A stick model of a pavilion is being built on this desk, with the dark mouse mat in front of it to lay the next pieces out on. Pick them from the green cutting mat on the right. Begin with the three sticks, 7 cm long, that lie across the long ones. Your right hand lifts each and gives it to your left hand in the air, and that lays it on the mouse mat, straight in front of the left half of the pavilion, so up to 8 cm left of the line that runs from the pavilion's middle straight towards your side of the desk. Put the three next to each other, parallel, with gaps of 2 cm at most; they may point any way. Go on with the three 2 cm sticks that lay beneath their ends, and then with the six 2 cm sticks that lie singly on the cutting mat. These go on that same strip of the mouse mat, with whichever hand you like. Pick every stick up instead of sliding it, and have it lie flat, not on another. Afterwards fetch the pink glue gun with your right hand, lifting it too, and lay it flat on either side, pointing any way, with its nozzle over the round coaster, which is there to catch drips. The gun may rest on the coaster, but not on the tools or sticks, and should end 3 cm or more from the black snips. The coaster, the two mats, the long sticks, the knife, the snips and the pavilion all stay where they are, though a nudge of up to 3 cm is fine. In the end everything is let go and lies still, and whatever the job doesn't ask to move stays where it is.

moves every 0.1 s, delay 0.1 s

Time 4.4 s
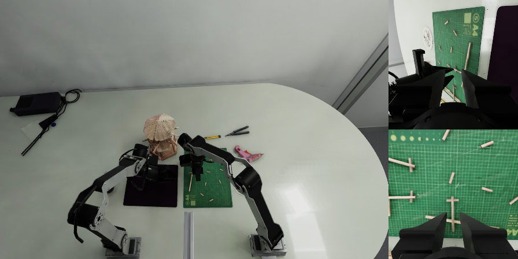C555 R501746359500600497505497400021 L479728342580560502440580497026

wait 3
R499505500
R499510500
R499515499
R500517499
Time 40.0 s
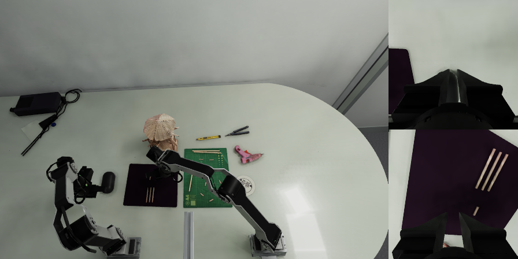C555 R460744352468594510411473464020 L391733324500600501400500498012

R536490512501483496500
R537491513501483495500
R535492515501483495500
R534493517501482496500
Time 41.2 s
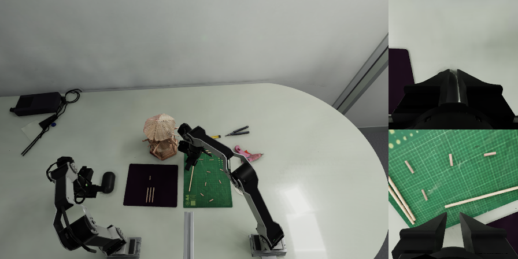C555 R496743368490599496460492409020 L391733324500600501400500498012

R514501518502489498500
R513501518502489498500
R510500514501494498500
R507501512501495499500
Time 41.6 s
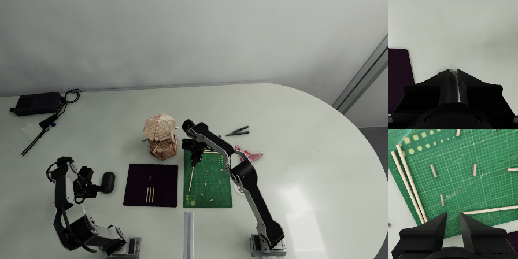C555 R502745374495600496473494404020 L391733324500600501400500498012

R505503511501494499500
R505503510501494499500
R504503509501495499500
R503502509501495499500
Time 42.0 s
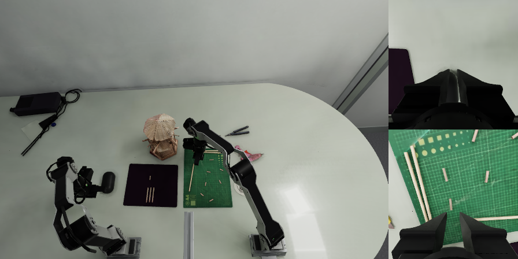C555 R503747377497600495480495402020 L391733324500600501400500498012

R503501509502495499500
R503501508502495500500
R502500507501496500500
R501498506
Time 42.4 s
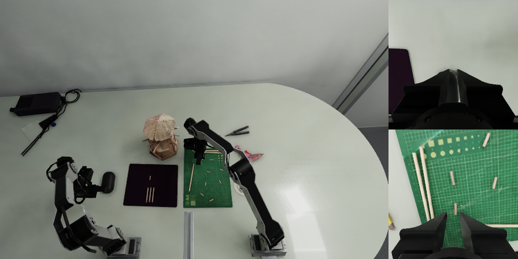C555 R505748378500600496486496401020 L391733324500600501400500498012

R500497505
R500496504
R499496503
R499497502
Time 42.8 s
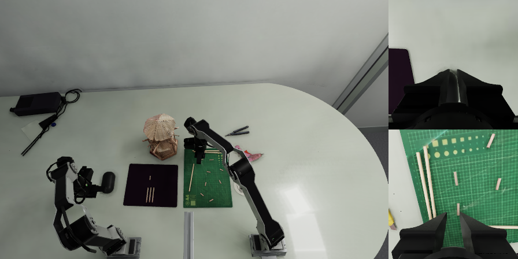C555 R505749380500600496488496401020 L391733324500600501400500498012

R499498501
hold
R500502494
R501506488
R501509489
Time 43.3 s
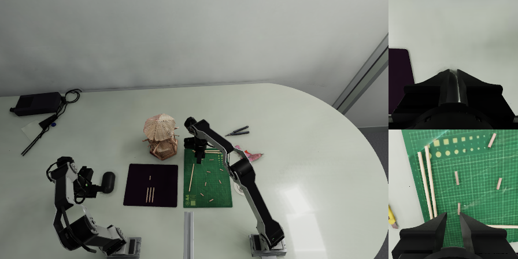C555 R505749379499600497488497401020 L391733324500600501400500498012

R500510494
R498509497
R498508498
R498506498500501500480
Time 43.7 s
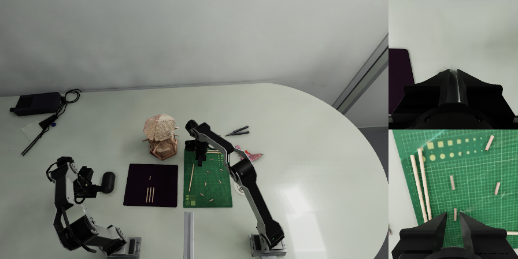C555 R506751378499600497488497401020 L391733324500600501400500498012

R499505498500501500480
R499503498500500500492
R499502498
R498502498
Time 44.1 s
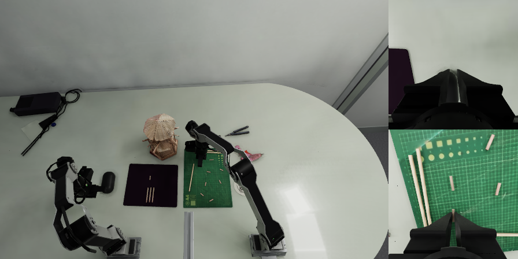C555 R506752378499600497488497401003 L391733324500600501400500498012

R498502498
R498495498
R498489498
R494483496500505502498
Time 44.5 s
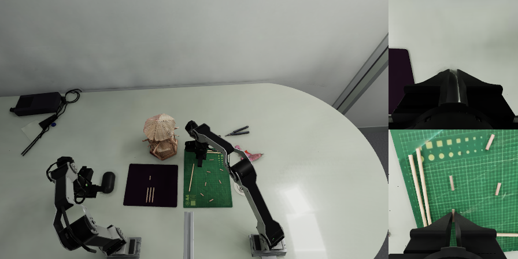C555 R506752377500600497488497401003 L391733324500600501400500498012

R489479495500510504498
R483480492501514507498
R479483490501517508498
R478487488501518508498
